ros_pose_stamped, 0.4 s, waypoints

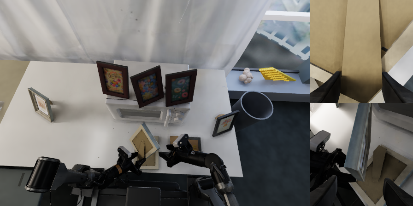R 134 -92 226, 22 80 -56, 64 -56 -53, 58. L 111 31 102, 54 -67 -51, -54 -74 41, 48. Camera 4 -38 992, 43 1 -90, 7 -100 2
right_pose: {position: {x: 0.1338, y: -0.0920, z: 0.2256}, orientation: {x: -0.845, y: -0.260, z: -0.251, w: 0.393}}
right_gripper: {position: 0.0578}
left_pose: {position: {x: 0.1113, y: 0.0309, z: 0.1023}, orientation: {x: 0.852, y: -0.174, z: 0.380, w: 0.316}}
left_gripper: {position: 0.0480}

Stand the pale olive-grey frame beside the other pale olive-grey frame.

right_pose: {position: {x: 0.1310, y: -0.0705, z: 0.2089}, orientation: {x: -0.866, y: -0.232, z: -0.262, w: 0.356}}
right_gripper: {position: 0.0585}
left_pose: {position: {x: 0.1113, y: 0.0309, z: 0.1023}, orientation: {x: 0.852, y: -0.174, z: 0.380, w: 0.315}}
left_gripper: {position: 0.0040}
